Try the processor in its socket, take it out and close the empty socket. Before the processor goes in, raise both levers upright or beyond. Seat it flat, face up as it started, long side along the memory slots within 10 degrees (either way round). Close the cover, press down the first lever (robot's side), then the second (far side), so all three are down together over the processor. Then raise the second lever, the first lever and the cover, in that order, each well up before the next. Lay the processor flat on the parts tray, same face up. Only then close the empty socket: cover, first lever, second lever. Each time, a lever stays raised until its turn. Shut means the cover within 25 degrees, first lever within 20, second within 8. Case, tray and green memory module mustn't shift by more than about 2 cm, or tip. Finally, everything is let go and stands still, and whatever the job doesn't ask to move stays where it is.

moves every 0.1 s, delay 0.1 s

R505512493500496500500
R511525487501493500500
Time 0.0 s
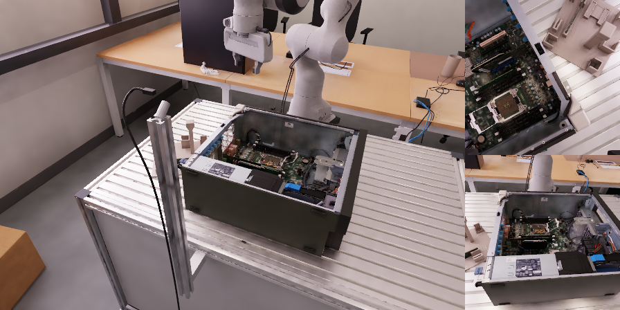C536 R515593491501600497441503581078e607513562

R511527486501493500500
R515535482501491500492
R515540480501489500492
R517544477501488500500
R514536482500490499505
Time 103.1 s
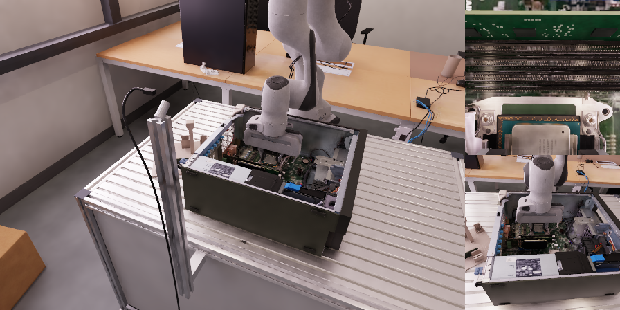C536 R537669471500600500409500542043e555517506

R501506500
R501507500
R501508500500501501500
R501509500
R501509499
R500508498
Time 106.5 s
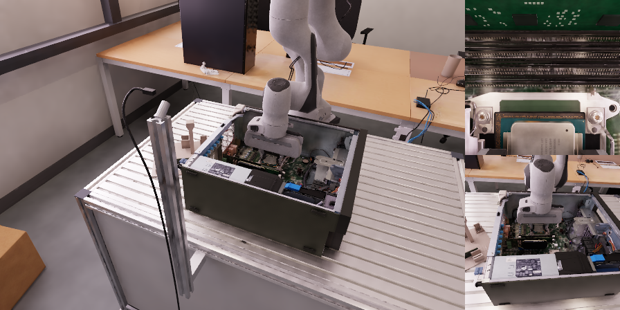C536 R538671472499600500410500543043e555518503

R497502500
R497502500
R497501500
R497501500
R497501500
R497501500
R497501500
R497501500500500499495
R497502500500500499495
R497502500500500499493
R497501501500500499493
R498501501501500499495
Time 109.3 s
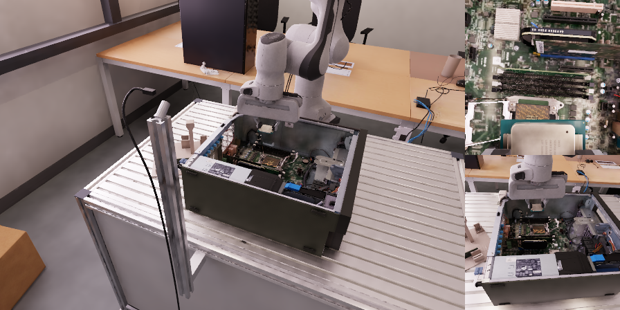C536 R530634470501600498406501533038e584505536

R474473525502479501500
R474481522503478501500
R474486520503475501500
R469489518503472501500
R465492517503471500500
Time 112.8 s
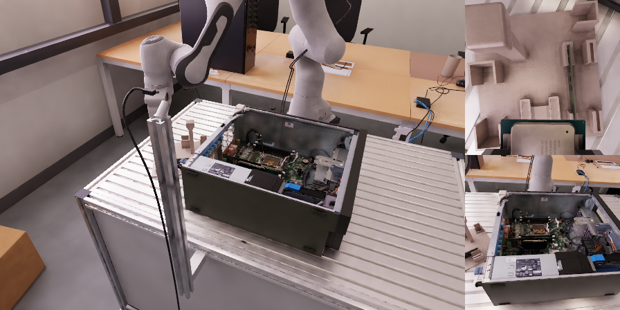C536 R443641483499600500502500400038e534522520

R495488501500491499500
R498487501500493499500
R500486501501495498500
R502486501501496498500
R503485501501496499500
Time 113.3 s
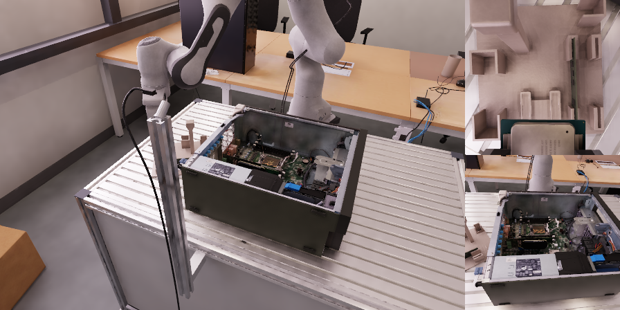C536 R440642483499600500508500400038e531524519

R503485501500496499500
R503485501500496499500
R503485502500496499500
R504487503
R504490503
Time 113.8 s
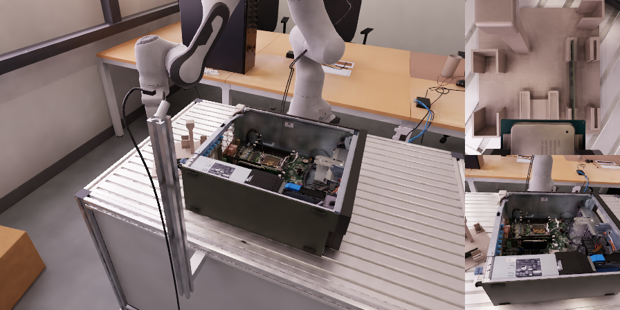C536 R440641483500600499510499401038e531524520

R504494502
R504499501
R504502501
R504503501
R502503501
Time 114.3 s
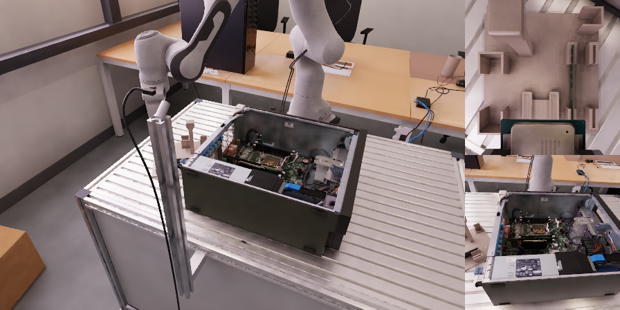C536 R441638483501600500512500401038e533522521

hold
hold
R498499500
R498499500
hold
hold
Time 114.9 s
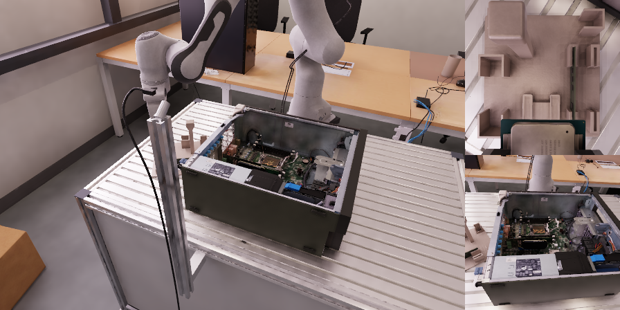C536 R441638483501600500512500401038e533522521

hold
hold
hold
hold
hold
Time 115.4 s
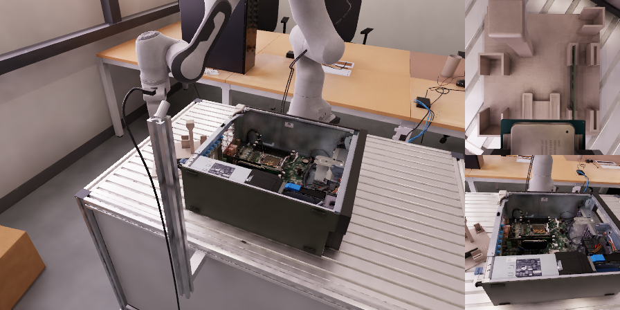C536 R441638483500600500512499401038e533522521

R499515500
R498530500
R498533500
R496543499
R495548499
R493551498
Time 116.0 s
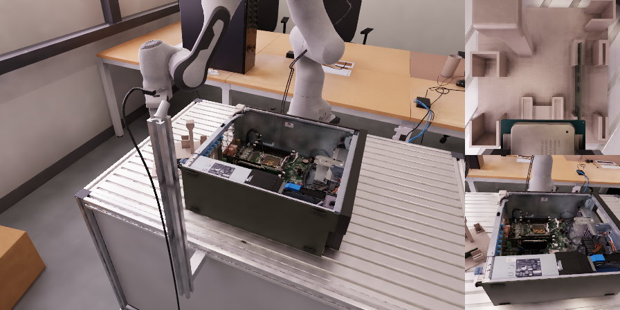C536 R442646484500600500512500401038e530525520

R493551498
R492547497
R490541496
R489530495
R489525495
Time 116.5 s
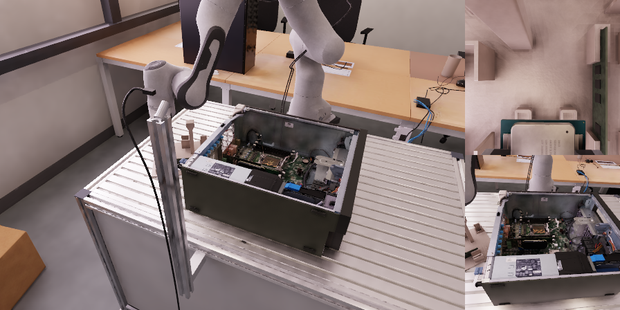C536 R443662485500600500512500401038e523532517

R489522495
R490520495
R491516495
R492515495
R492515496
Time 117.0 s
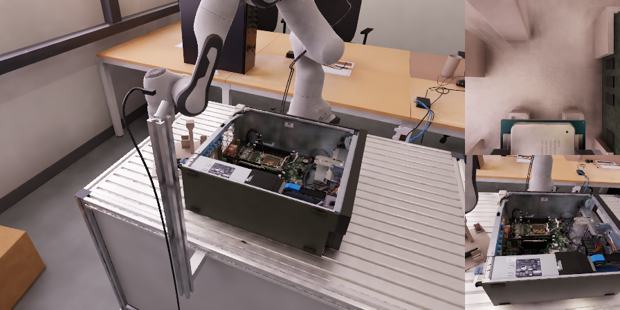C536 R442667485500600500512500401038e520536516

R492516496
R492516496
R492515496
R492515496
R492512496
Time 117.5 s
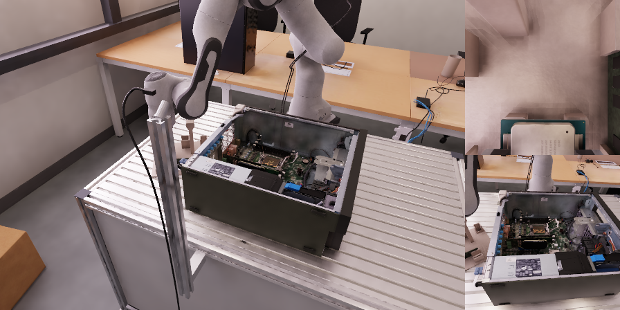C536 R442670485500600500512500401038e519538516

R492510496
R492509496
R492508496
R493507497
R495506498
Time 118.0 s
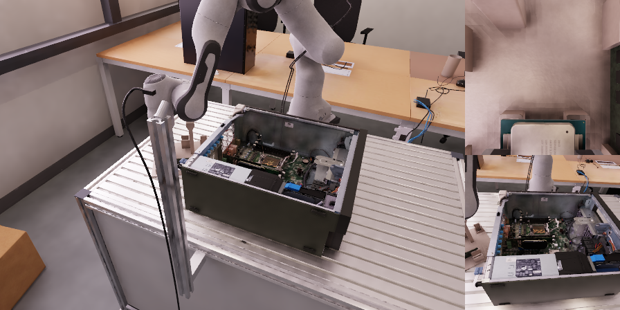C536 R441672484500600500512500401038e518539516

R498503499
hold
hold
R501498500
R502498500
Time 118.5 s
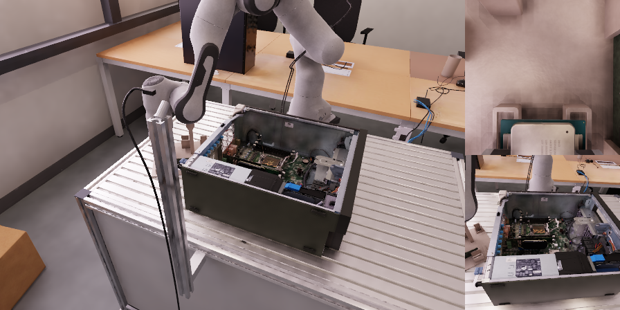C536 R440673484500600499512499401038e517541515

R502498500
R502498500
R502498501
R502498501
R502498501
R502498501
R502498501501499500514
R502498501501499500509
R502498501501500500506
R502498501
R502499501
hold
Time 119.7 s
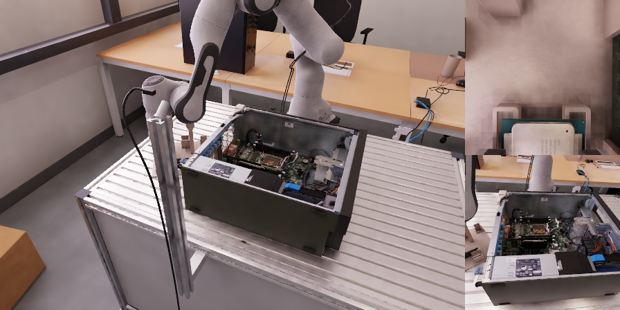C536 R440673484500600500512500401045e517541515

hold
hold
hold
hold
R499494500
R499488500
